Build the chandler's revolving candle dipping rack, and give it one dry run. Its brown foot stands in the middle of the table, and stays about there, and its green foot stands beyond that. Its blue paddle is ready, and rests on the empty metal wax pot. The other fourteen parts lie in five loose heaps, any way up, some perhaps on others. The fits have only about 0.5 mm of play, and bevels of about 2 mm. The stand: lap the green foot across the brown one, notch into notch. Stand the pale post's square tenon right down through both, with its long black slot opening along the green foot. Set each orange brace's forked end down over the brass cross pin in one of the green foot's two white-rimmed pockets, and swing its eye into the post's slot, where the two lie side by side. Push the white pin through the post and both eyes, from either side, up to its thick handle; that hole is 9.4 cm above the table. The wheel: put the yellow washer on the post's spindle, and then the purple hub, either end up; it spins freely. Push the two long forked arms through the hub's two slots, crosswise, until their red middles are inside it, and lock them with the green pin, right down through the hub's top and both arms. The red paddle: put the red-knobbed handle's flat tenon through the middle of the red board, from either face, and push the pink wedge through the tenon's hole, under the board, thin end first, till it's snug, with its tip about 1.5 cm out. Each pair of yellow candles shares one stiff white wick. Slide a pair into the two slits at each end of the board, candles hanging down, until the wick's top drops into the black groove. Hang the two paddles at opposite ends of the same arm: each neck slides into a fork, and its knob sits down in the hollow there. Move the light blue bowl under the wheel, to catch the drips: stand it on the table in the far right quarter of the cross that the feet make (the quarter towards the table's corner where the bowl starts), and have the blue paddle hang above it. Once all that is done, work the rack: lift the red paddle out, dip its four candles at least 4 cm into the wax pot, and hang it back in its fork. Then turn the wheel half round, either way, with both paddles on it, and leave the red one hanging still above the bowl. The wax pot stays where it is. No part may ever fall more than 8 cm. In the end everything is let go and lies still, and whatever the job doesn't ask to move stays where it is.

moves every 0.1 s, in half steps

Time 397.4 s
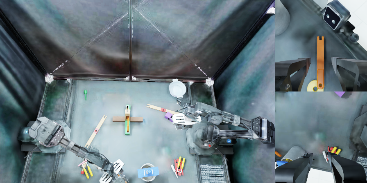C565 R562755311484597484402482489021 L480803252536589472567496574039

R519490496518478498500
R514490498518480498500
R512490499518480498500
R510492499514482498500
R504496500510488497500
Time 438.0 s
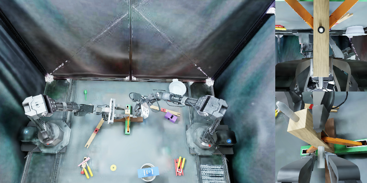C565 R497786340433568471501462408012 L492773340596529500500500400025

hold
R498500500498502500514 L500500500500500500526
R498500500500502500513 L500502500500500500526
R498500500500502500509 L500500500500500500521
L502496500
L502496502
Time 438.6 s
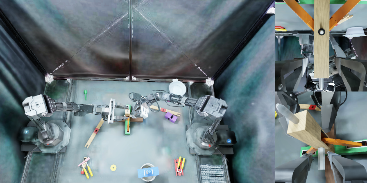C565 R497786340433568472500462408023 L492774340596530500500500400050

L502496500
hold
R512492503 L490494501
R519482508 L476490501
R531464508 L456482501
R541450509502498502500 L443472504
R537448478500494496508 L442472500506504501500
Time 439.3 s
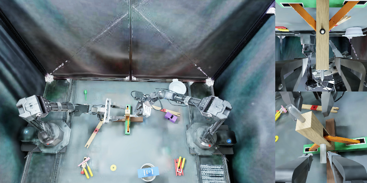C565 R501781340433568471500461408025 L485772339595530499499500400050

R530454449499494488508 L444478494510512503500
R518468450501492490505 L462488494508510503500
R505480438504490484509 L471492493513514506500
R497490433504494478509 L470494485517520510500
R491484433506494481505 L471494487517518510500
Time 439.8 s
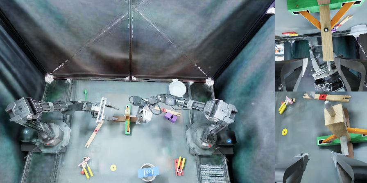C565 R503777328445577468497459409039 L477769337593535491487509401050

R485488432508494481509 L473496489519518510500
R481496432508494479509 L471496487519520510500
R480500431510494481505 L473494489519520508500
R478514429512496479509 L473494489519520508500
R474520431514498481509 L475492491521520508500
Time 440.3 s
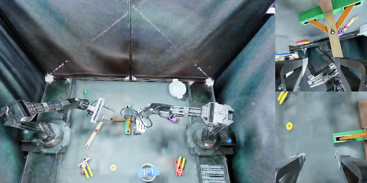C565 R499778312459586471491465407053 L470770332588544481470520407050

R472524430516498482505 L477490491521520508500
R479514453513498489500 L486490500515512506500
R477516455513500491500 L486488498513512506500
R473520451515504490500 L484490498515514506500
R467522436517504490500 L480490496519518506500
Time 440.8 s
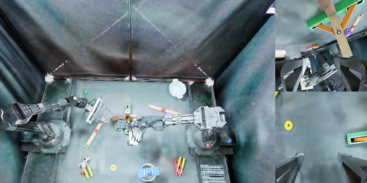C565 R494783299469593480485474405055 L465769329582552475457528414050

R476514449515500494500 L488490501516514504500
R475516451516502498500 L486490500515512506500
R469518452518508500500 L482490498517514508500
R463524437520508500500 L480490498519518508500
R471514451516502502500 L488490501514512504500
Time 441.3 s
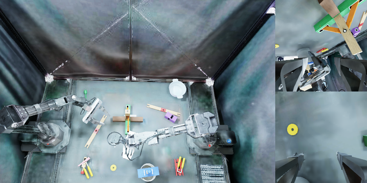C565 R488789286472596492478485403055 L461769326575559471444534424050

R471514454517506506500 L486490500515512506500
R465520456519512508500 L482490498517516506500
R458524443521514510500 L480490496521520508500
R455524435521514514500 L477490491521522508500
R453522436522518519500 L475490491525524509500
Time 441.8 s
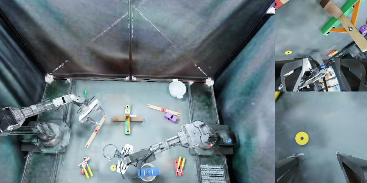C565 R481795274468594508466496406055 L455769324567568469432538437050

R457516451518516518500 L481488492521522508500
R457518457516514520500 L477490489523524511500
R450522462515518524500 L472490485527528511500
R458528475512512519500 L468488484531530512500
R468526484508504515500 L466488484531532513500
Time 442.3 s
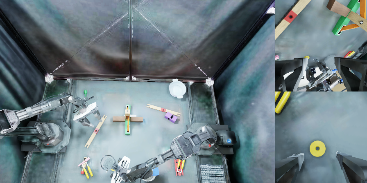C565 R473804264459589522454501411055 L447768320553579469417540460050

R478510496505500511500 L467488486531532513500
R484494502503500508500 L466490484531532513500
R488484503503498506500 L466490484533532514500
R490484501 L467490486533534514500
R490484503 L469488487531534513500
